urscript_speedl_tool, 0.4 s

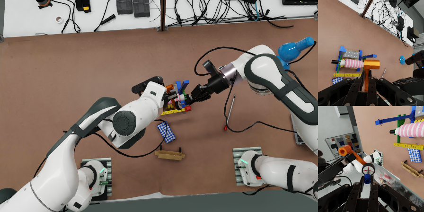R 134 752 126, -77 43 -47, 53 84 -10, 20. L 44 749 154, 39 83 40, 84 -50 23, 14. Camera 1203, 0 99 14, 100 0 0

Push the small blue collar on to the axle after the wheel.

speedl(in_tool([0.001, 0.003, 0.005, 0.00, 0.00, 0.00]), a=5) # right
rq_move(255) # right
speedl(in_tool([0.000, 0.000, 0.000, 0.00, 0.00, 0.00]), a=5) # left
rq_move(255) # left
